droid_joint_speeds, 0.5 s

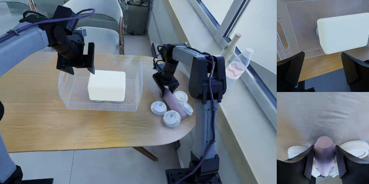R joints 6 131 106 -66 0 -11, 402 -276 21, -1 0 -100, 29 -96 0, 48. L joints -23 106 102 -56 6 -16, 391 118 184, 42 -29 -86, -19 -95 23, 87. Camera -127 2 679, 63 -16 -76, -10 -99 12

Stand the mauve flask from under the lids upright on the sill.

[-0.04, -0.50, -0.52, 0.52, -0.11, -0.04, 0.96, 0.00, 0.00, 0.00, 0.00, 0.00, 0.00, 0.00]
